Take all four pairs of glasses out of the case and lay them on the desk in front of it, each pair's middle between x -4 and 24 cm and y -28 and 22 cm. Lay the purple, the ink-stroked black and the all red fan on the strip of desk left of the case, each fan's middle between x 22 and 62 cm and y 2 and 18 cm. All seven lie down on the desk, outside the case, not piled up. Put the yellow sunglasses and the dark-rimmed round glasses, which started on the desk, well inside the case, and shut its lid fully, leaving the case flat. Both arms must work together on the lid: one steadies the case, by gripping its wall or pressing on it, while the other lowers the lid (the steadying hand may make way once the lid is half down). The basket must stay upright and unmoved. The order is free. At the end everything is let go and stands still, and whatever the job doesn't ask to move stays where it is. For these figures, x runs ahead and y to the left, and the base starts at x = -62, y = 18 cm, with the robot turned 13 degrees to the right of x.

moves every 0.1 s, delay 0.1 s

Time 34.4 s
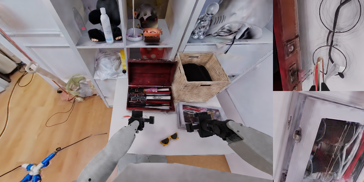C557 R585660296502594534487467593080e654599195 L495679309505587549495549413005e427648200 E500558

L491520472504501501500e502490454
L496520479505500500500
L496521478504501500500
L495515484
L496515491e506495483
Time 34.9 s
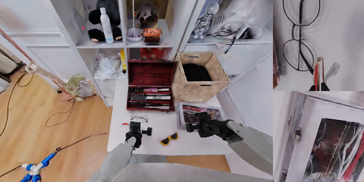C557 R585660296502594534487467593080e654599195 L492688298505583555494556417005e425644183 E500558

L499514498e511498488
L501512501
L503509498
L500507500
L500508500
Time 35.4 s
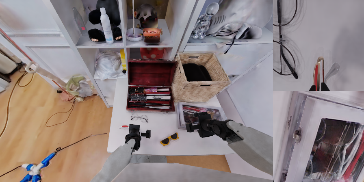C557 R585660296502594534487467593080e654599195 L491693298504583555494556417005e427643179 E500558

L500509499
L500506499
L501504499e506499495
L501504500e506499495
L501503499501501500532
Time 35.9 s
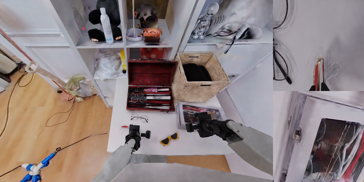C557 R585660296502594534487467593080e654599195 L492696298505583555494555417005e428643179 E500558

L500501499501501500532
L499501499500500500521
hold
hold
hold
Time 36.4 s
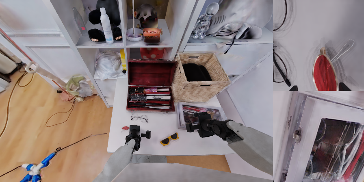C557 R585660296502594534487467593080e654599195 L492696298505583556494556417035e428643178 E500558

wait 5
L501492500
L500485500
L502468504499502501531
L503454509499504502531
L506458523497508503518
L508469534496510503500
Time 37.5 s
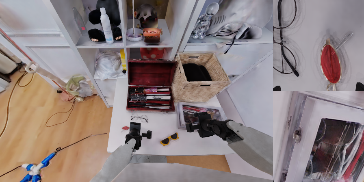C557 R585660296502594534487467593080e654599195 L494684298507586550487550414065e427644183 E500558

L505482529498507503500
L503487521499505502500
L507492518495508503500
L507494516495507502500
L507487530497508503500
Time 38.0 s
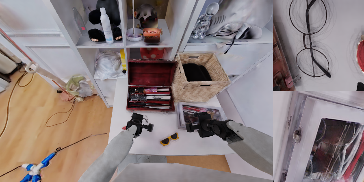C557 R585660296502594534487467593080e654599195 L496681309508591541473542413065e427648201 E500558

L505489524496507503500
L510490529494510503500
L511488535493513504500
L509488530495510503500
L509487533496510503500
